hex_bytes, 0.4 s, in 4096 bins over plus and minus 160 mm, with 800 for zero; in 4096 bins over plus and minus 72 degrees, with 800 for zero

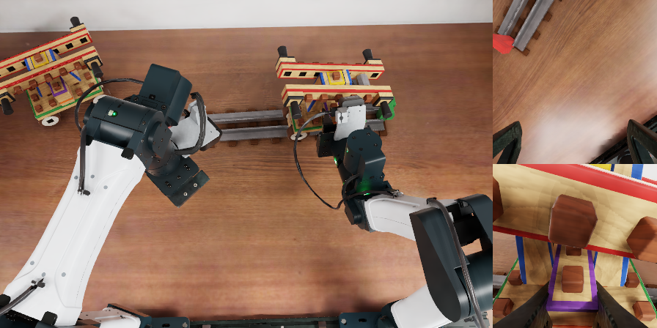R 176 768 403, -14 31 94, 99 0 14, 31. L -131 663 239, 3 99 14, 69 9 -72, 91. Camera 898, -1 94 35, 100 1 0

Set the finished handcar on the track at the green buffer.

7F080A8067FD7FB7FCFFF800800800800800800083
